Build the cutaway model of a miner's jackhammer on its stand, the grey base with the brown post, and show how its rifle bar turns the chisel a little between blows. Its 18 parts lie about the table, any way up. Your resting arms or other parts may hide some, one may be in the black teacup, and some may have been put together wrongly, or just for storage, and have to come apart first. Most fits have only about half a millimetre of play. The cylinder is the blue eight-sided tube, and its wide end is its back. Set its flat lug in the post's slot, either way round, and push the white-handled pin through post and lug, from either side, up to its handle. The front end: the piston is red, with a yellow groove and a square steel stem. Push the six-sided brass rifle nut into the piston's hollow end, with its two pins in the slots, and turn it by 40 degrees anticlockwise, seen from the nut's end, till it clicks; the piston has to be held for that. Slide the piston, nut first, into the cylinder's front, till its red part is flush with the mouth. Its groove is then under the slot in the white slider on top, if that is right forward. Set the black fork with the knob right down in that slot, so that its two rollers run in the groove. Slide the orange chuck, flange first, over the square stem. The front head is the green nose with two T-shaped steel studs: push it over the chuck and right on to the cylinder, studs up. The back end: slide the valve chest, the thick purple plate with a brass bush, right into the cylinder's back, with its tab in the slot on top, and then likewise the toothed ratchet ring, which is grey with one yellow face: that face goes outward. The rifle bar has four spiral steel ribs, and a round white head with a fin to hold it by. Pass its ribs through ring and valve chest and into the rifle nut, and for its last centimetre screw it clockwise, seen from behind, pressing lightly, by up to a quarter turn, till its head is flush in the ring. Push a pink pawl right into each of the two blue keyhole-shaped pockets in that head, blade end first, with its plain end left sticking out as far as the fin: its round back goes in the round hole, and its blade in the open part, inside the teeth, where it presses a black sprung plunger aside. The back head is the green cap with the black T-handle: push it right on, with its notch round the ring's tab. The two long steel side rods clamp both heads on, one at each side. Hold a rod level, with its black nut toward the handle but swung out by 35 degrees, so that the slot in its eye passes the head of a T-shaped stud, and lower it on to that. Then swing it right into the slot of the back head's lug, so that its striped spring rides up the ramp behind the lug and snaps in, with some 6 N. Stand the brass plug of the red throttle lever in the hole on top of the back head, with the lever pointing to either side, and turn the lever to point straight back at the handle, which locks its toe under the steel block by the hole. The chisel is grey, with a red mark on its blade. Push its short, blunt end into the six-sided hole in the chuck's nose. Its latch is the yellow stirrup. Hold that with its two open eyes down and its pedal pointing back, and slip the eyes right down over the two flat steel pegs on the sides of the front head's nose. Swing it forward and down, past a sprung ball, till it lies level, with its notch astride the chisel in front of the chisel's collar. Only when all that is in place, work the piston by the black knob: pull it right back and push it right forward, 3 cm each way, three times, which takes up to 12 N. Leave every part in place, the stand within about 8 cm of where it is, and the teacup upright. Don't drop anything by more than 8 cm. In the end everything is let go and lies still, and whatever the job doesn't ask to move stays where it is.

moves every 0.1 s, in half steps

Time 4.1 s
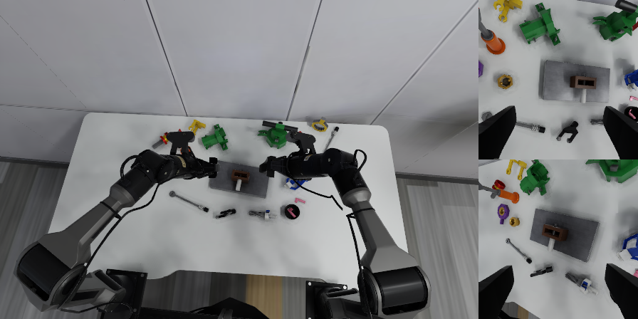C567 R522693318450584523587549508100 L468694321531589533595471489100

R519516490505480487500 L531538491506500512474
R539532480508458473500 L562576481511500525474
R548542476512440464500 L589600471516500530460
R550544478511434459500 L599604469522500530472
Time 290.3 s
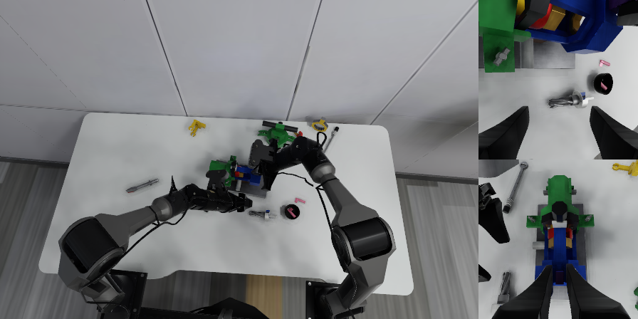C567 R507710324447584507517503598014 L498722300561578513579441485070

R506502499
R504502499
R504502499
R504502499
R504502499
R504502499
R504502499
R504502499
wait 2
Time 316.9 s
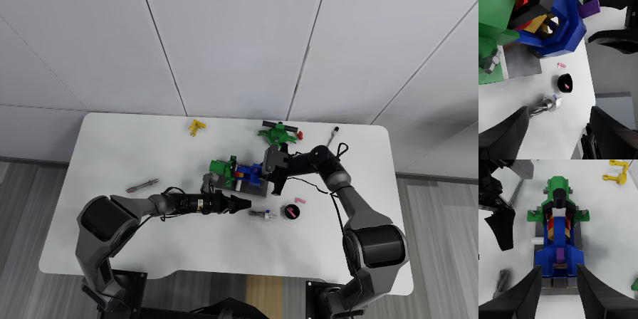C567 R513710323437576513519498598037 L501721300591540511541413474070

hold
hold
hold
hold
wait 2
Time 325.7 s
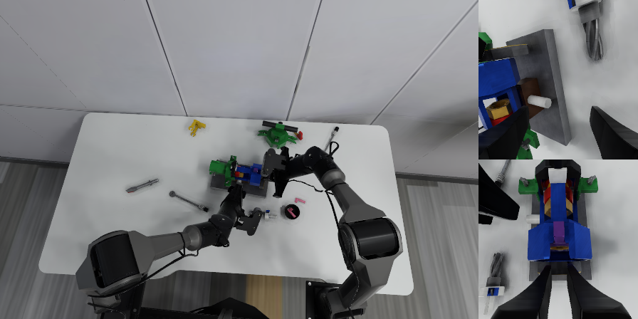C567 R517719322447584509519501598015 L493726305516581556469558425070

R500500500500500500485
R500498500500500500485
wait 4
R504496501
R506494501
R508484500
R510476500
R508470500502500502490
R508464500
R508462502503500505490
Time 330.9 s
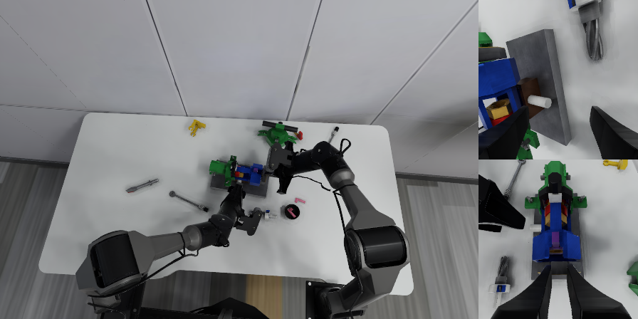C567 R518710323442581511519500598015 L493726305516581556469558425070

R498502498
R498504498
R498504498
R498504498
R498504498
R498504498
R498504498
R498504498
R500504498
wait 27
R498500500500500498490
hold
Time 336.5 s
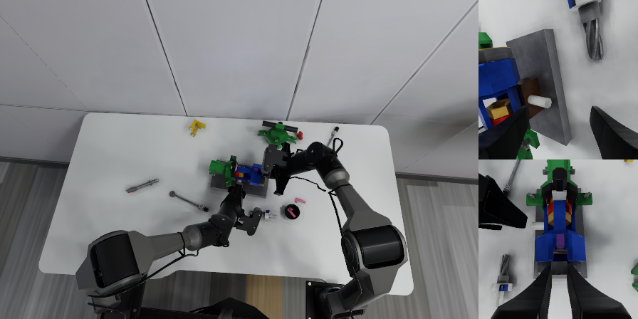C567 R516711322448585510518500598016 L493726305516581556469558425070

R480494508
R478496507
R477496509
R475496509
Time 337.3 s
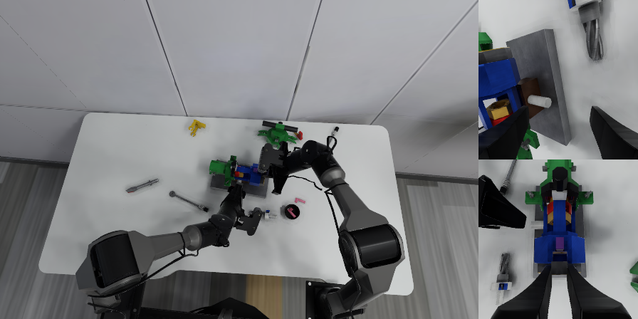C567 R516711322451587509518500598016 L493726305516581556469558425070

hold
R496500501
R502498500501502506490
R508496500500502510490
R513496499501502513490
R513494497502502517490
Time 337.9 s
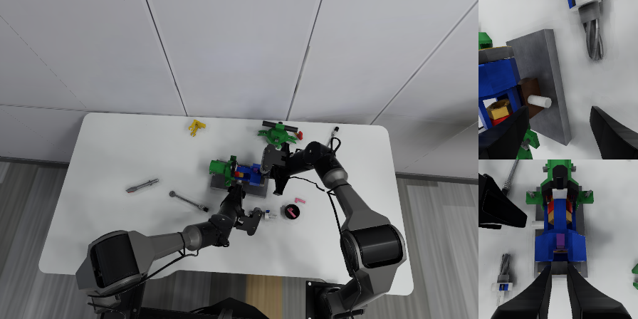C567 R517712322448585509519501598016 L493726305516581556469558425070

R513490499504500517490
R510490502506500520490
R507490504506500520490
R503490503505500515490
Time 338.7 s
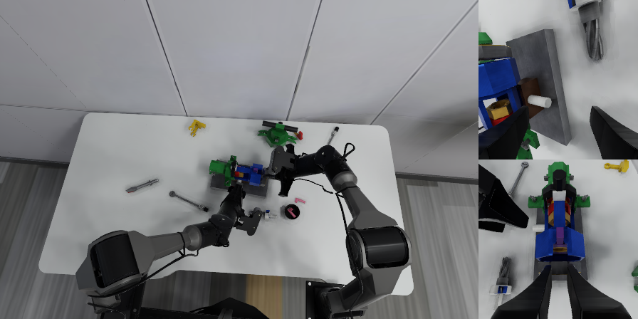C567 R518711322439578511519500598016 L493726305516581556469558425070

R500492502
R500492502
R500492502
R500492502
R500492502
R500494502
R500496500
hold
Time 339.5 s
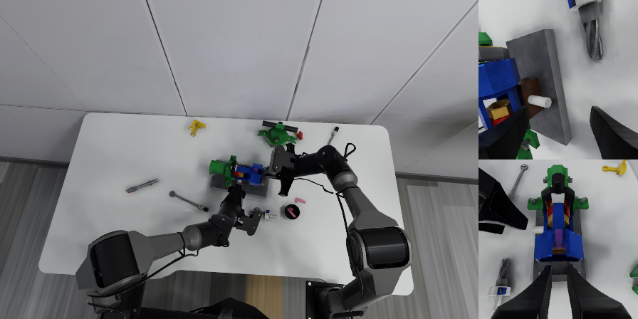C567 R518711322438577512519500598016 L493726305516581556469558425070

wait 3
R500500500
R498500500
R496500499
R494502501498500498490
R492502500
R493502503497500495490
R491504504498500491490
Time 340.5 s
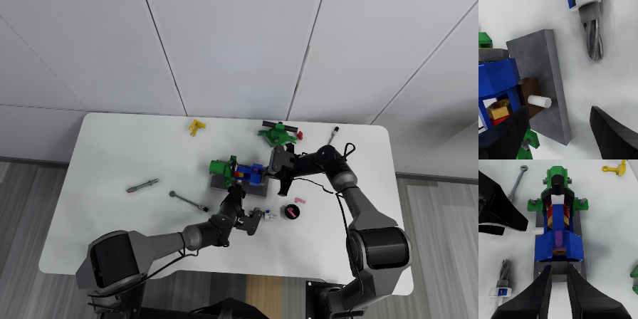C567 R517710322438578512520500598016 L493726305516581556469558425070

R491504504498500489490
R491506504499500487490
R488504506499500487490
R488504506498500489490
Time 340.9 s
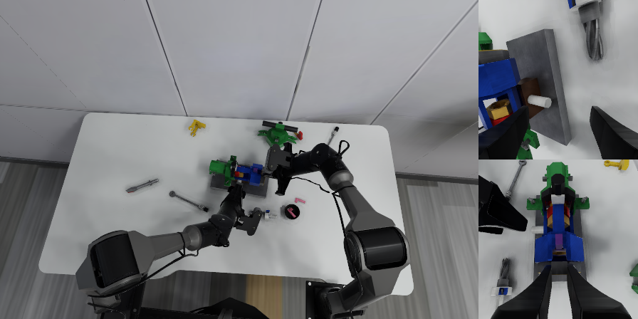C567 R517710322443581511520500598016 L493726305516581556469558425070

R487502505498500491490
R482502506499500494490
R480502508
R478502507
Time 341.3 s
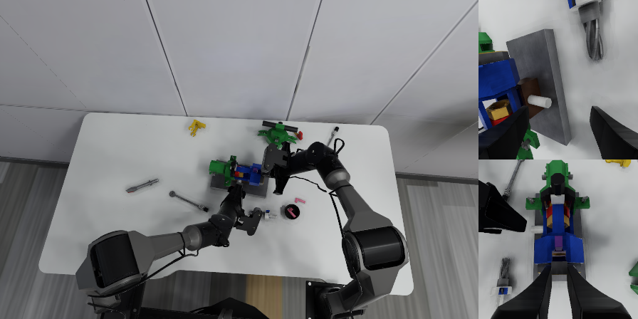C567 R515710322445583511520500598016 L493726305516581556469558425070

R478502507
R478502507
R480502508
R482502508
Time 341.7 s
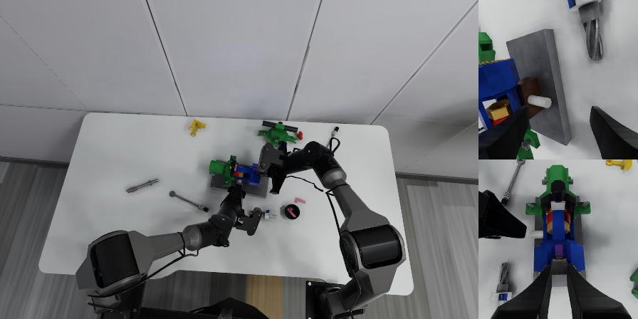C567 R513710323445583511520500598016 L493726305516581556469558425070

R482502506
R484502507
R486502507
R486502507
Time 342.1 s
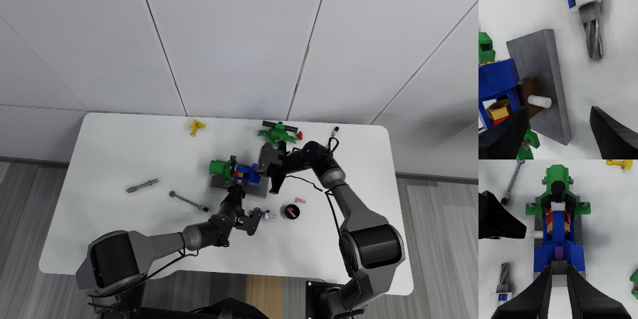C567 R513710323446583511519500598016 L493726305516581556469558425070

R486502507
R486502507
R487502505
R487500505
R487500503
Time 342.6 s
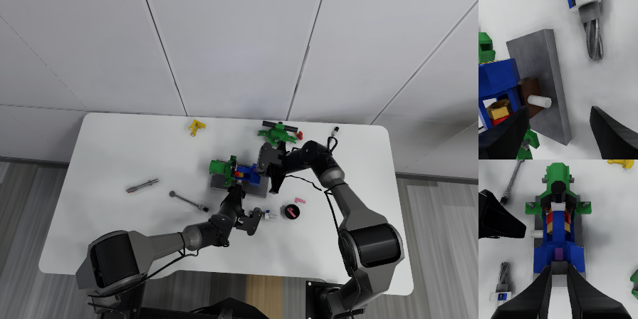C567 R513711323447584510519500598016 L493726305516581556469558425070

R487500501
R487500501
R491500502
R496500501
R496500501
R496500501
R496500501
R496500501
R496500501
R496500501
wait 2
R498500502500502500523
R496500501500502502523
R498500502500500502517
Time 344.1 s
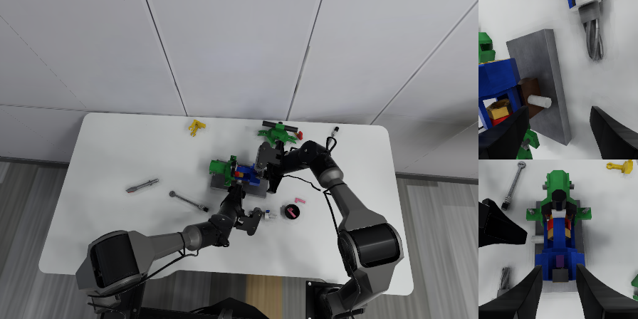C567 R511710323444582511520501598036 L493726305516581556469558425070

R508504502
R514506501
R515508499499498494500
R515508499499498494500
R515508499
R515508499
R515510499499500494500
R515508499
R515508499
R515508499
R515508499
R515508499
R515508499
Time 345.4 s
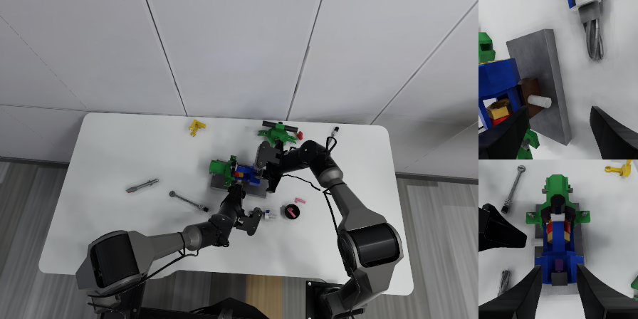C567 R510709323444582511520501598037 L493726305516581556469558425070

R515508499
R511508498
R506504499
R504502499
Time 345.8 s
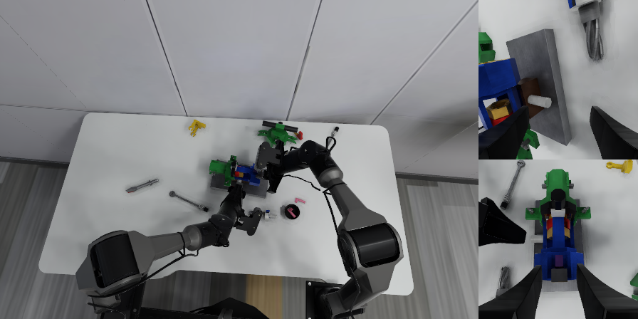C567 R511710323445583511519500598037 L493726305516581556469558425070

R502502498
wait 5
R528472486498500498500 L478480499490488479500
R554444471499500494500 L457458499481476459500
R559478437494498482500 L445454500474468441500
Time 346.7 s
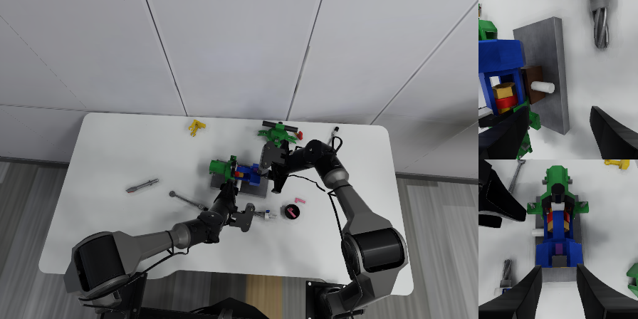C567 R516706322448585511520500598037 L487722306521582554481557420070

R548528406490498471500 L447460498472466434500
R538574386488496464495 L449478491470468432500
R533588380488496462495 L450488487470470432500
R535586389492496461500 L454500475468470431500
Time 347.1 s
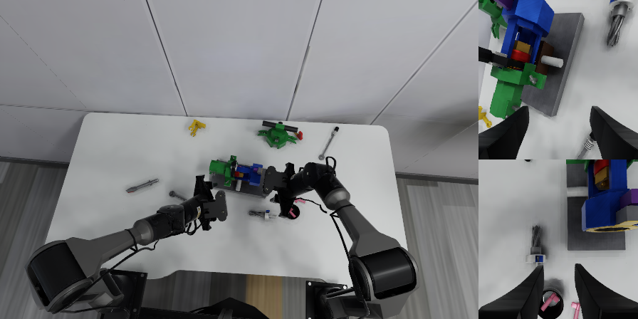C567 R523717302465594502518505598033 L476718305539579547515544412070

R536582393494496462500 L460508470466472431500
R526552432497498475500 L464510467466472431500
R513522468503498488500 L465510465467472429500
R503500495 L459502481478468432500
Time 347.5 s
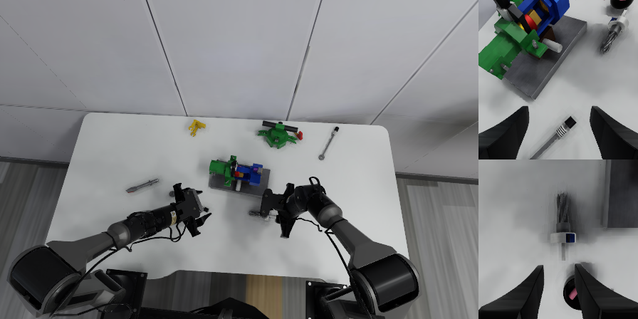C567 R527725291479598498517505598033 L467722300559570541543516411070

R500494502 L451496499489460432500
R500496500 L467492509496470454500
L485490511501484476500
R498496500 L500492508502494490500
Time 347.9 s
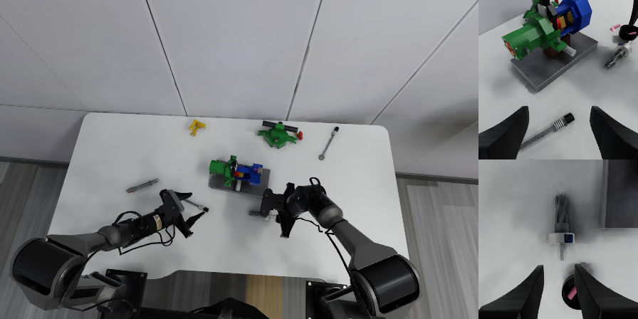C567 R527725291478598499517505598033 L462721300566557548558501418070

R498496498 L503498505
R500496498 L503500503
hold
hold
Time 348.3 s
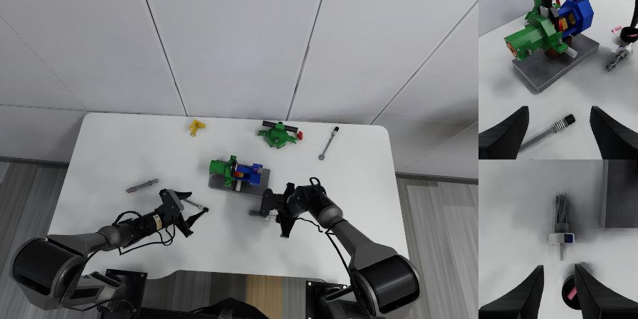C567 R527725291478598499517504598033 L462721300566557549559501419070

hold
hold
hold
hold
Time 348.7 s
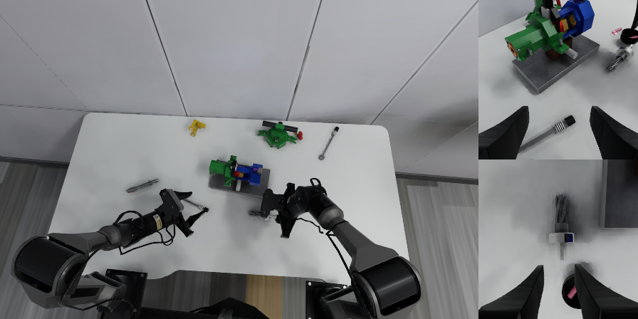C567 R527725291478598500517504598033 L462721300567556549559500419070

hold
hold
hold
R498520502500500502485
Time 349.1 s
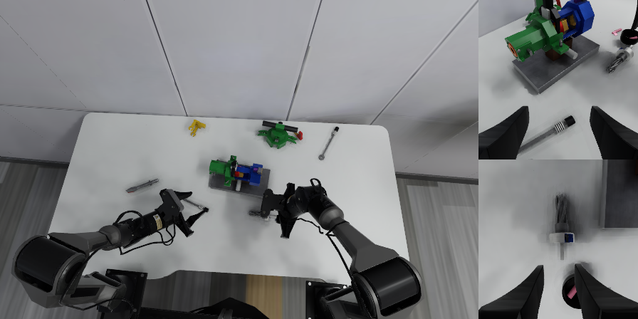C567 R527725291478598500517503598029 L462721300567556549559500419070

R495538505500500502485
R497534505500500502493
R495538503
R493538503
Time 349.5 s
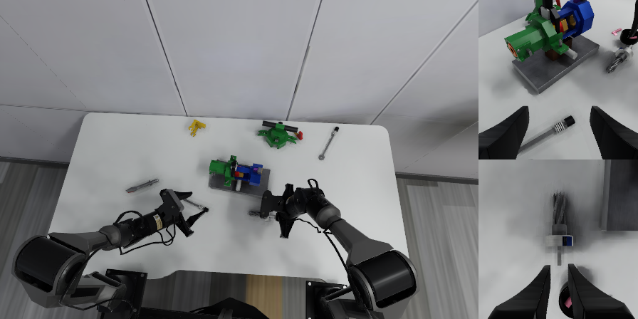C567 R527730292478598502516502599018 L462721300567556549559500419070

R494540501497504503500
R496530501497504503500
R496524499
R496522499
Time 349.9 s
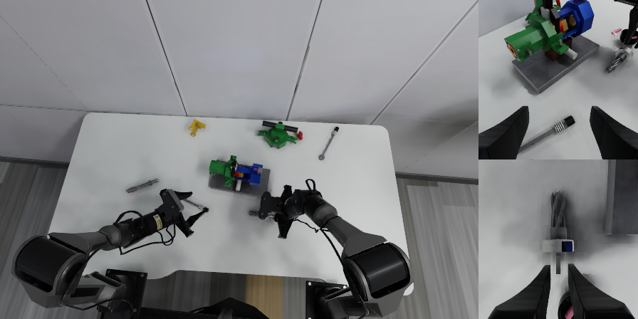C567 R526734293477597502516502599018 L462721300567556549559500419070

R494524499
R495526497
R497520497
R497520497
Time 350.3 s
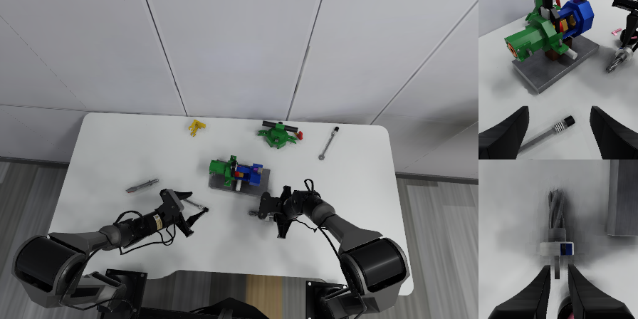C567 R526736293477597502517502599018 L462721300567556549559500419070

R495520497
R495518497
R497514495
R497510495
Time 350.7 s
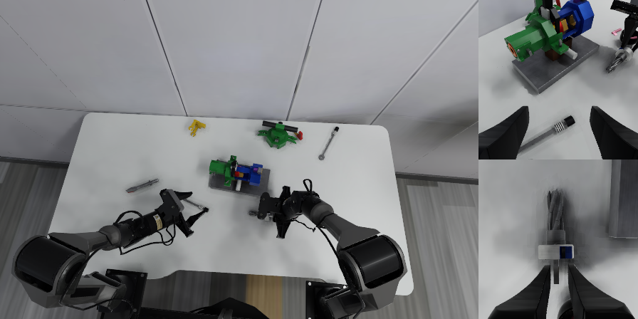C567 R526737293477597502517502599018 L462721300567556549559500419070

R497508493
R497508495
R499508496
R499508496
R499508496
R499508496
R499508496
R499506496
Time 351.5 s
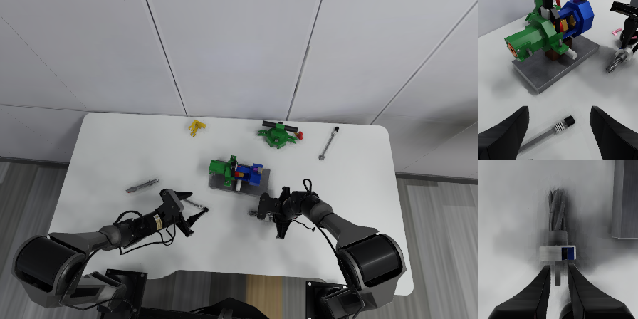C567 R525738293476597502517503599018 L462721300567556549559500419070

R498504498
hold
R500502500498500500482
R500502500498500500482
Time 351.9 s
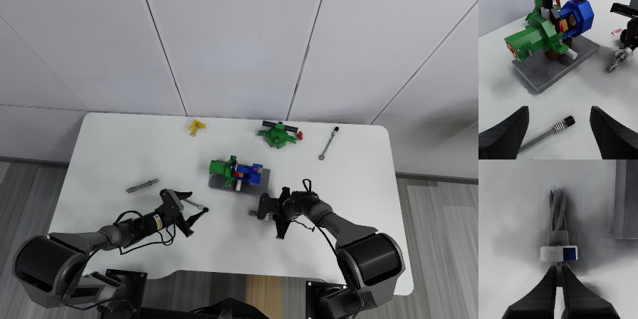C567 R525738292476597501517503598005 L462721300567556549559500419070

R500500500498500500495
hold
hold
hold
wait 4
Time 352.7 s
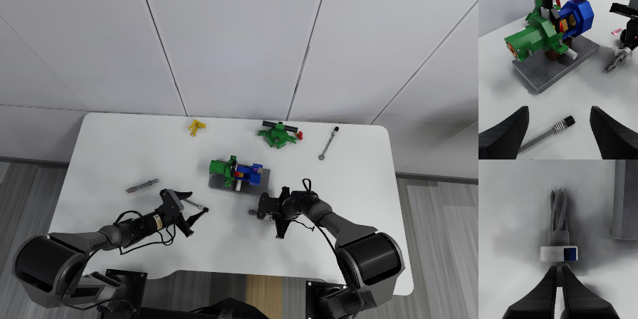C567 R525738293476597501517503598005 L462721300567556549559500419070

hold
hold
R506466501504500501496 L530504511485506486500
R509432504506500499496 L561510520467512472500
R542412522526504494496 L584510527455516463500
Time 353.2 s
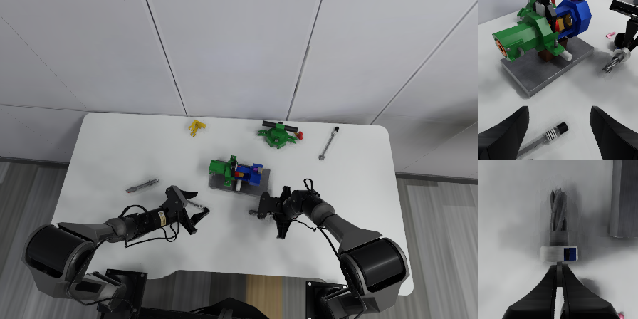C567 R526734292477597502517502599005 L468723302573556540556486418070

R574404543546506488496 L588510526450518460500
R588434563561508483496 L583514521447518461500
R588462575568506482496 L580516516447518463500
R562480582574500490496 L551508509464512476500
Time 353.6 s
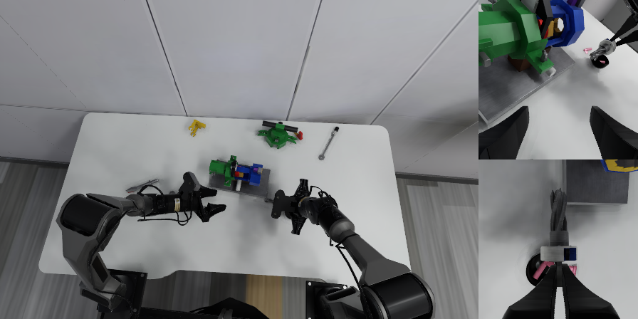C567 R539725301486594530518472594005 L481727305586548518543452423070

R539480583577494497496 L525500506482508488500
R504474583576486507496 L507494504497504495500
R480466582573480514496 L503494505
R454470576558480515496 L503494505
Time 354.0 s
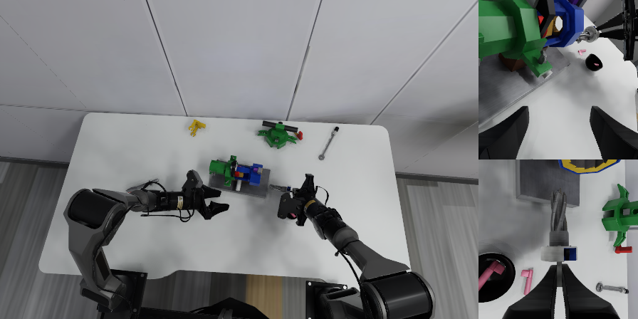C567 R541724313481577561512440579005 L483727304588546514540446426070

R440474568546484514496 L503494507
R458480548529494509496 L501494506
R477480530519498506496 L501494506
R492478519511502505496 L503494507
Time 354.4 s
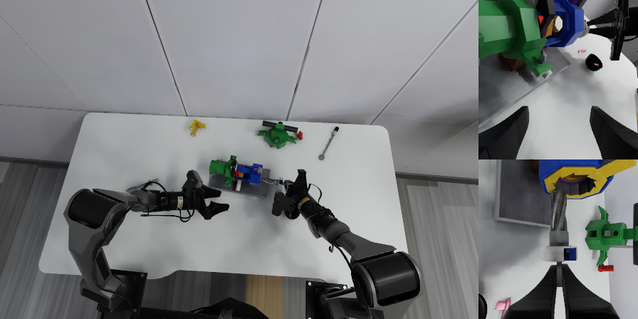C567 R535724319475568569510431572005 L483727304588546514540446426070

R495480515509502504496 L503494507
R495480513509500504496 L501494506
R495480511509500504496 L501494506
R495482511509502504496 L503494507
R495482511509502504496 L503494507
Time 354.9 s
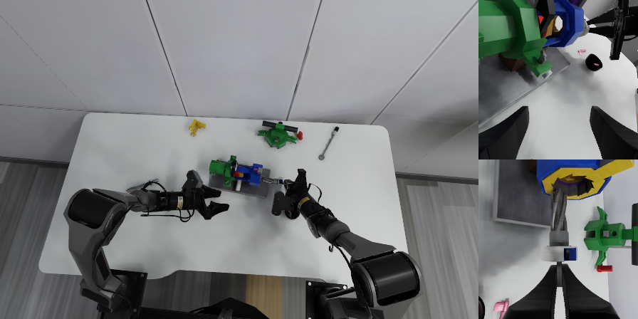C567 R535724319475568569510431571005 L483727304588546514540446426070

R495482511507500504496 L501494506
R495482511507500504496 L501494506
R496482509507500504496 L503494507
R496482509507502504496 L503494507
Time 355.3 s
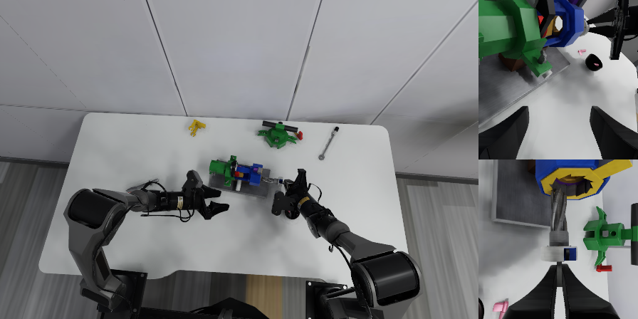C567 R535724319475568569510431571005 L483727304588546514540446426070

R496482509507502504496 L503494507
R496484509507500504496 L501494506
R496484509507500504496 L501494506
R496482509507500504496 L501494504
R496482509507500504496 L501496504
R496482509507502504496 L501496504
R496482509507502504496 L501496504
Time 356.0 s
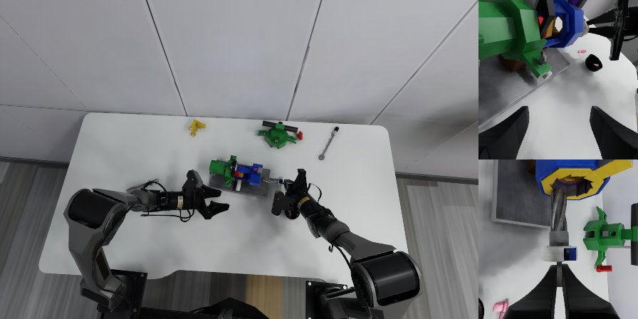C567 R535724319475568569510431571005 L483727304588546514540446425070

R496482509507502504496 L501496504
R496484509507500504496 L501496504
R496484509507500504496 L501496504
R496482509507500504496
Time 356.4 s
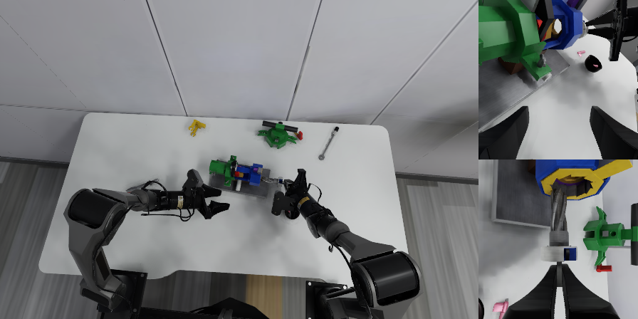C567 R535724319475568569510431571005 L484727305588545514539447425070

R496482509507500504496
R496482509507502504496
R496484509507502504496
R496484509507500504496
R496482509507500504496
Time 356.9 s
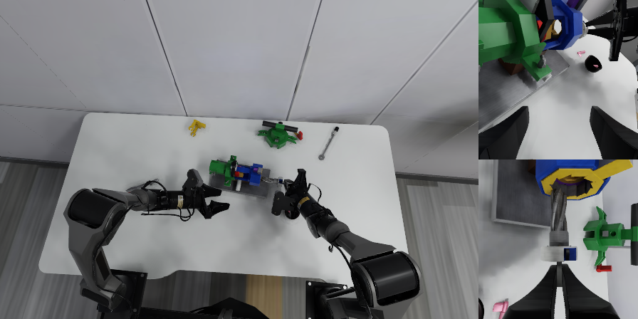C567 R535724319475568569510431571005 L483727305588545514539447425070

R496482509507500504496
R496482509507500504496
R496484509507500504496
R496482509507500504496
R496482509507502504496
R496484509507502504496
R496484509507500504496
